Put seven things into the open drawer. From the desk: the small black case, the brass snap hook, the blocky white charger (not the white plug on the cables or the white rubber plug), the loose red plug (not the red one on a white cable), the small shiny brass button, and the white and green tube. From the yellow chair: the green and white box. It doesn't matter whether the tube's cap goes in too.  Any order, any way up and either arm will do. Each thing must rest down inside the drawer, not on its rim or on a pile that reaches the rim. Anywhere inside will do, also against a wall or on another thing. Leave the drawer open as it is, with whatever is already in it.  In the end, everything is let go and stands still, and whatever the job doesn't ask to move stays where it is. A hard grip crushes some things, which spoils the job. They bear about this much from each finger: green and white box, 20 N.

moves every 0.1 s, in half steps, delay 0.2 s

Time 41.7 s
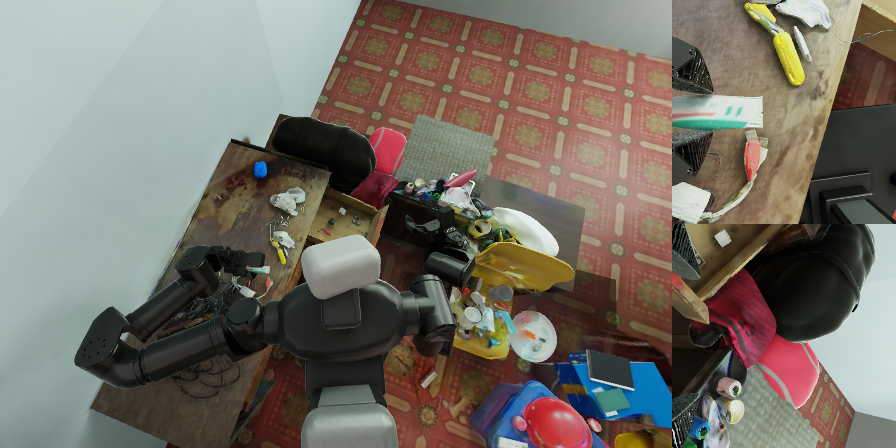C572 R575763350473558577594499534093e572753231 L416777294522597498493500400031e368676228

hold
L519498519500502500490
L536496540502504502490
L565494569504510502490
L586494588502512502490
L597492601504512504490
L599492607504512504490
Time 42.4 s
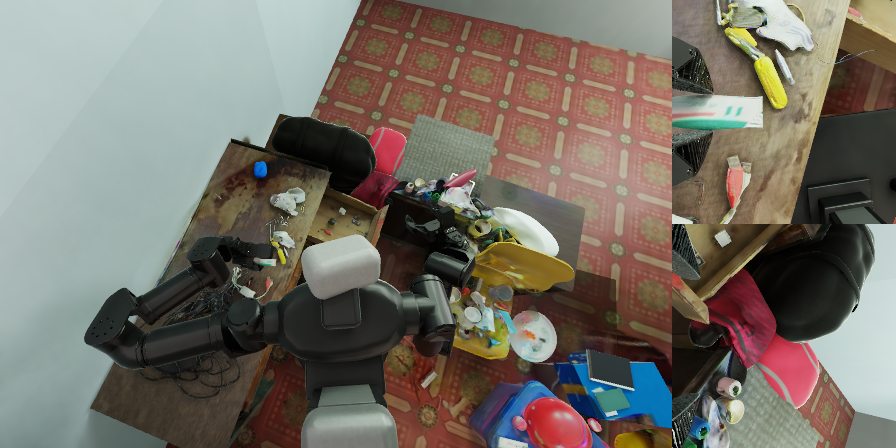C572 R575763350473558577594499534093e572753231 L427777306520598497490499401031e368684245

L605492601504514502490
L608494597504512504490
L614496583504512504490
L621496574504512504490
